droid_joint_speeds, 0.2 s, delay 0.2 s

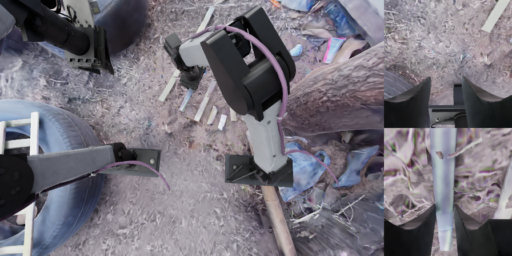R joints 39 134 85 -35 13 61, 326 30 26, 21 -11 -97, -38 -93 2, 23. L joints 11 83 70 -61 3 11, 270 280 251, 28 0 -96, -1 -100 0, 41. Camera 45 -15 639, 16 5 -99, 6 -100 -4

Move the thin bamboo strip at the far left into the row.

[0.00, 0.00, 0.00, 0.00, 0.00, 0.00, 0.57, 0.00, 0.00, 0.00, 0.00, 0.00, 0.00, 0.53]
